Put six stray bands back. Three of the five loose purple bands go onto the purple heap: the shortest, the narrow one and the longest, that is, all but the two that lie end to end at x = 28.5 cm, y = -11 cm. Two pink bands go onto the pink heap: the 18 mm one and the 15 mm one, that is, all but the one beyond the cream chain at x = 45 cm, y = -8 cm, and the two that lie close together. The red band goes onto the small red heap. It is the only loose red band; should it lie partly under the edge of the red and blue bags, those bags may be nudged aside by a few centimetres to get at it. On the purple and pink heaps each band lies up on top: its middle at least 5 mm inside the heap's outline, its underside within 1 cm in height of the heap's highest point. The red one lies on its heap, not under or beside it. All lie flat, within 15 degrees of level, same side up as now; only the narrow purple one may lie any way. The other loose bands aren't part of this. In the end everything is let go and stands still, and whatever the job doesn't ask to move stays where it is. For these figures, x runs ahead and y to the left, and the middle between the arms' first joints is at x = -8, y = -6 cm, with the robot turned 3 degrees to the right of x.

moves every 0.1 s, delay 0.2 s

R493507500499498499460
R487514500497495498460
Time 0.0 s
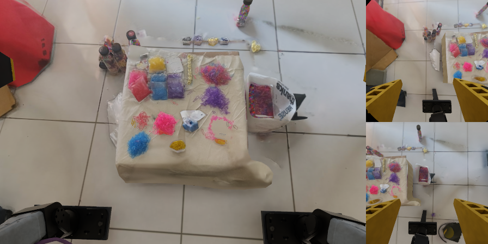C572 R587578296503587549600498498093 L411576298498588547600501502093

R478523501495492496460
R472524502496489495466
R479516502499492495477
R481515502500493495493
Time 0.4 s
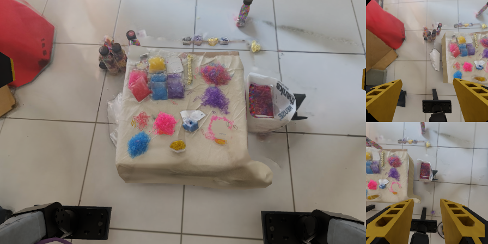C572 R581586295500591541600497507027 L411576298498588547600501502093

R479517503501493494500
R474521502500491495500
R472523503499490495500
R473522504499490495500
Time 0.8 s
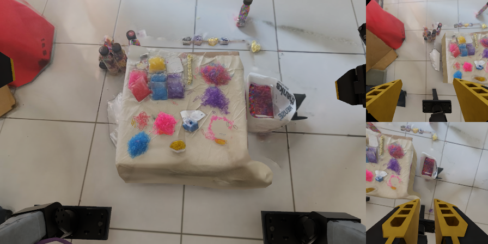C572 R574595294500594535598493519021 L411576298498588547600501502093

R473523505499490495500
R473527505498490496500
R472531506496490496500
R472530506496490496500
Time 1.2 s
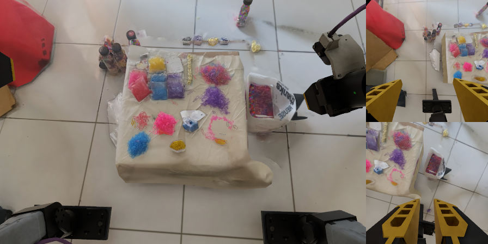C572 R565602294499595532594490533021 L411576298498588547600501502093

R471530506496490496500
R471531505497489496500
R472530505496489497500
R471532504496489497500
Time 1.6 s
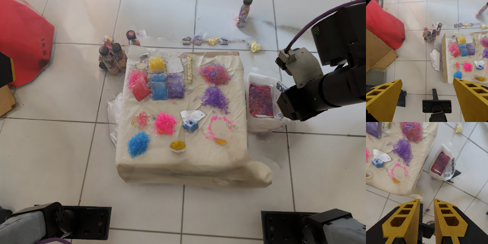C572 R556612294499597525589489545021 L411576298498588547600501502093

R470532505496488497500
R469532503496487498500
R470533503495486498500
R470534502495485498500
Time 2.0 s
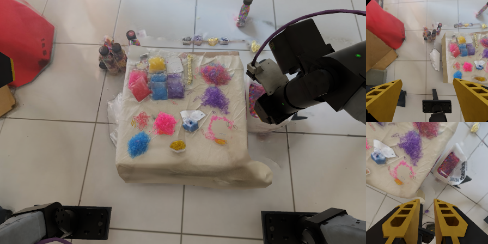C572 R547622295499598519583490556021 L411576298498588547600501502093

R471534501495485499500
R477534500496487500500
R483531500496490500500
R487528499497492501500
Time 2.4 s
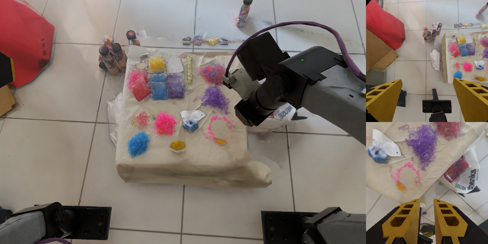C572 R540632297500599514575491566021 L411576298498588547600501502093

R488524499497492502500
R489521497497493502500
R489517497497494502500
R491515495496495501500
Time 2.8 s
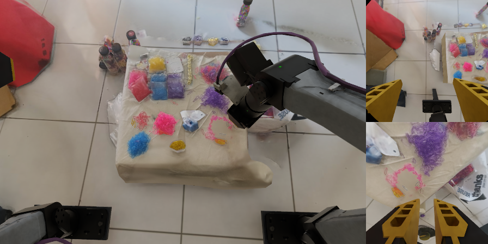C572 R539639298499599513572491569021 L411576298498588547600501502093

R493515493495495500500
R495515491495496500500
R496515490494496499500
R496514490494497499500
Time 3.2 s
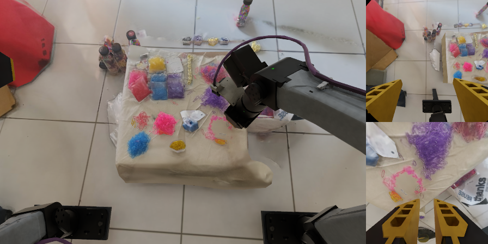C572 R538642298499599512570492571021 L411576298498588547600501502093

R496511491495497500500
R495508492496497500500
R495506492496497501500
R496506492496497501500
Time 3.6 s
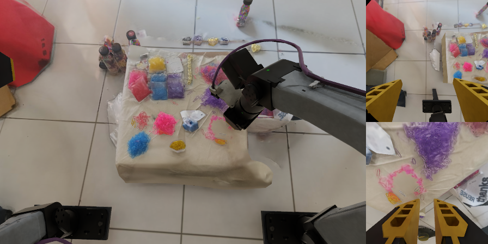C572 R538644298500599510570492571021 L411576298498588547600501502093

R496506492496497501500
R496506492496497500500
R497505492496497500500
R498504493497498500500
R499501496
